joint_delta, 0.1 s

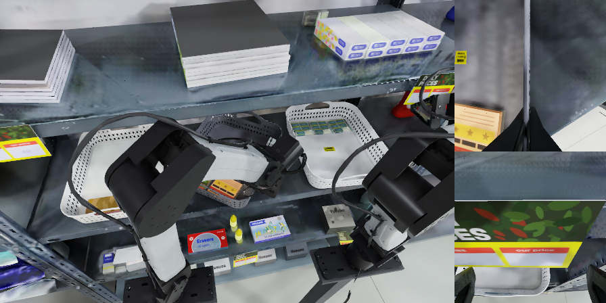R joints -73 66 78 -77 -54 -61, 192 -393 315, 85 0 -53, 0 -100 1, 98. L joints -58 93 51 -24 -21 -16, 238 -35 53, 51 -13 -85, -55 -81 -20, 3. Camera -176 124 662, 66 -10 -74, -16 -99 0

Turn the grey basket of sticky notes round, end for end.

L492565576490409366498
